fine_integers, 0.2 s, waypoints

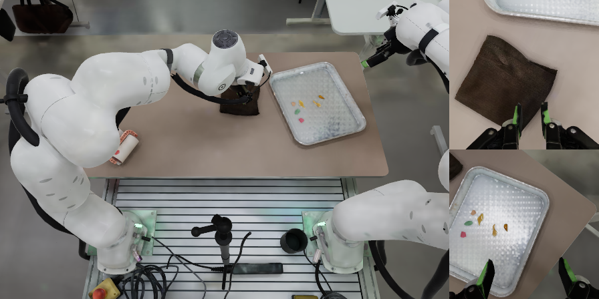R 514 -486 233, 32 29 -90, 67 -74 0, 87. L 456 -55 90, 14 -19 -97, -88 -47 -3, 28. Camera -164 10 971, 42 1 -91, 0 -100 -1
51374,-48644,23289,-27188,-10445,-6194,8712,45641,-5539,8966,25959,-15593,3410,2837

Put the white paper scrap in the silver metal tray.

51375,-48660,23279,-27187,-10445,-6195,8720,46112,-2292,9182,25626,-16168,3188,2825
